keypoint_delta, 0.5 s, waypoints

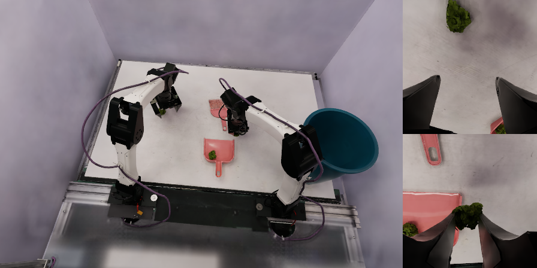R 170 865 458, 10 95 30, 99 -11 2, 27. L -150 869 565, -13 97 19, 89 3 46, 74. Camera 947, 1 89 46, 100 -1 0

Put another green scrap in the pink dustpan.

R464497488470503467458512491 L456527543501496514497501501
